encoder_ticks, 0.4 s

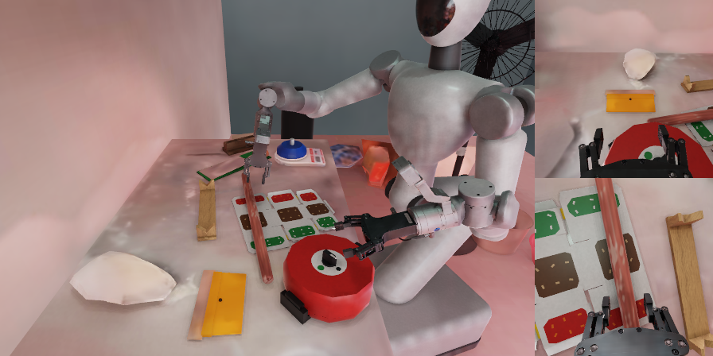R joints 53 35 -45 -85 -11 46 75, 534 -121 121, 27 39 -88, 95 -25 18, 44. L joints 4 11 -30 -124 -1 50 -48, 464 320 212, 92 -26 -30, -26 -96 4, 70. Camera 762 745 646, -25 -82 -51, -95 30 -1
2650,2443,1535,1084,1927,2570,2896,44,2093,2174,1708,636,2040,2614,1506,70

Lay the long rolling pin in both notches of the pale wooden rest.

2744,2426,1412,1152,1993,2547,2879,44,2093,2174,1708,636,2040,2614,1506,70
